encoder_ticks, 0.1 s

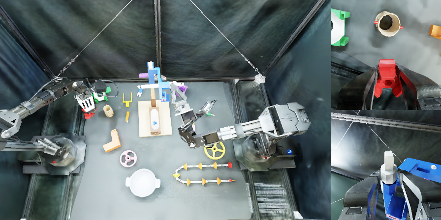R joints 4 4 23 -116 88 -154, 155 -53 386, 87 31 37, 38 3 -92, 24. L joints 61 -16 42 -8 63 34, 201 332 106, -4 -13 -99, -87 -48 10, 24. Camera -251 -6 1043, 43 -2 -90, -2 -100 2
2099,2097,2315,732,3053,295,24,2738,1865,2524,1959,2759,2435,24

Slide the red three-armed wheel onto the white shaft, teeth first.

2099,2097,2315,732,3053,295,18,2781,1837,2482,1833,2818,2467,13
